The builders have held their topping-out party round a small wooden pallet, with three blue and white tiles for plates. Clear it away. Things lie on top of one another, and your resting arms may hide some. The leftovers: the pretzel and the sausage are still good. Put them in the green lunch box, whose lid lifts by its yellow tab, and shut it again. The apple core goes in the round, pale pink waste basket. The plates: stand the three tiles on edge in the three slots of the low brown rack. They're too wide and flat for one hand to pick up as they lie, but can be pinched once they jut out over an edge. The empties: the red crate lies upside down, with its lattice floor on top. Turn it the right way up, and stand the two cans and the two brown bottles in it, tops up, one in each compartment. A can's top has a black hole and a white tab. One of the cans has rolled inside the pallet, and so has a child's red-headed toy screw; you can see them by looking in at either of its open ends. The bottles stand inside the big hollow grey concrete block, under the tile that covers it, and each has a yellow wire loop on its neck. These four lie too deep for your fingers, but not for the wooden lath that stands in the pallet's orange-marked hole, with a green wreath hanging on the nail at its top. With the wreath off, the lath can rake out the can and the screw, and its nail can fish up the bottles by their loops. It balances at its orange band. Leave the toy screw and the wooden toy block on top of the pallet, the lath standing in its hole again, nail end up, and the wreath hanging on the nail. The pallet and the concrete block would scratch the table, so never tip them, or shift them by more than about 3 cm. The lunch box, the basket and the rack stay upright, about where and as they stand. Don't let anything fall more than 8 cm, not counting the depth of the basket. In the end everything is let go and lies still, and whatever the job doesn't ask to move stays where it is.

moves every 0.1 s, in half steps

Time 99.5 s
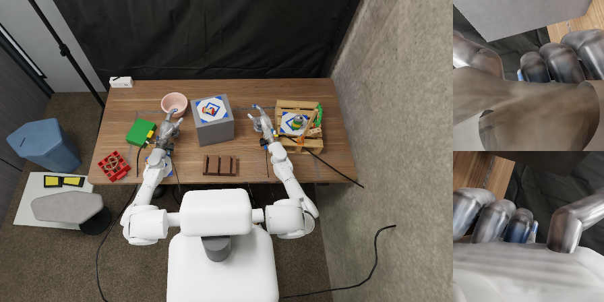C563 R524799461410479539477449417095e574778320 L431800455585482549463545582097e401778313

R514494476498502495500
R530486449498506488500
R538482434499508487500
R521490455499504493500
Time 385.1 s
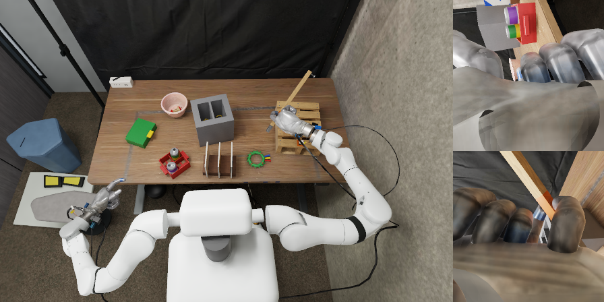C563 R554766436493552585579555473011e613724305 L368808357596494528483565574091e383758256

R441462517472498525492
R441464517473498523492
R443470518473498523492
R444474516473500523492
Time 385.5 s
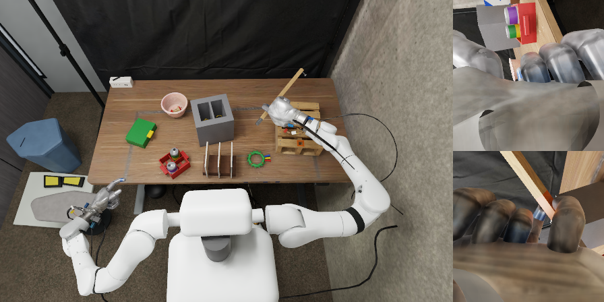C563 R542759439481566573567563461011e612722313 L368808357596494528483565574091e383758256

R443470518473500523492e494532541
R441466517473498523492e486560544
R436460519473498528492
R440456520475498529492
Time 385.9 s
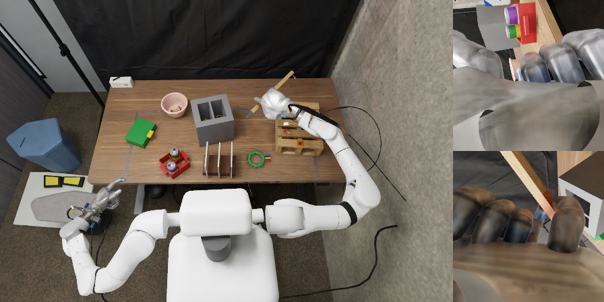C563 R530753442469575558556564448011e610731322 L368808357596494528483565574091e383758256

R441458521474498526492
R441464521474498526492e467548553
R440464520474500526492e466544551
R440464519471500527492
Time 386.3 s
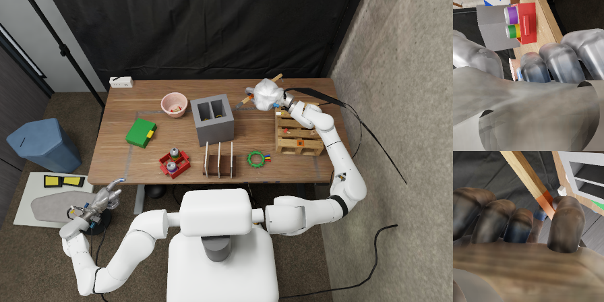C563 R519746446454578543544562435011e604739332 L368808357596494528483565574091e383758256

R442464519472498525492
R442466519474500526492
R440468519474500526492
R439470516472498525492
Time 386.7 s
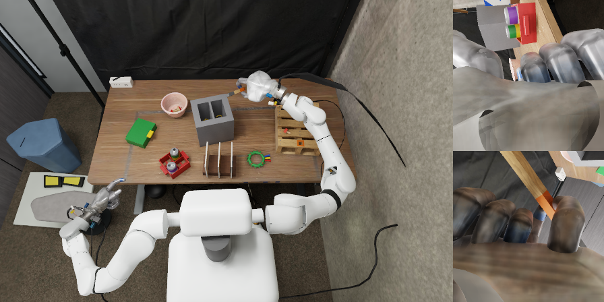C563 R508739450439575527533555423011e598743340 L368808357596494528483565574091e383758256

R440468519472498525492
R440466519472500525492
R439468518472500525492
R437468515471500527492
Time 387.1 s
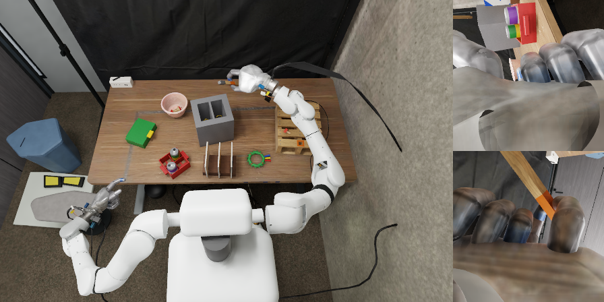C563 R496732454426566513523543413011e591746347 L368808357596494528483565574091e383758256

R437468515471498527492
R439468516472498525492
R439466518474500526492
R439466516474500526492
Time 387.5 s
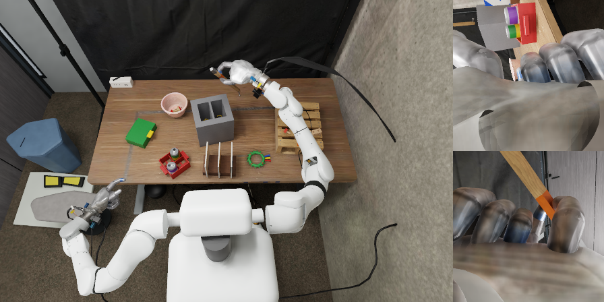C563 R485725457415552501516528405011e582749353 L368808357596494528483565574091e383758256

R436468513471498527492
R437466515471498527492
R437466515472500525492
R437466515472500525492
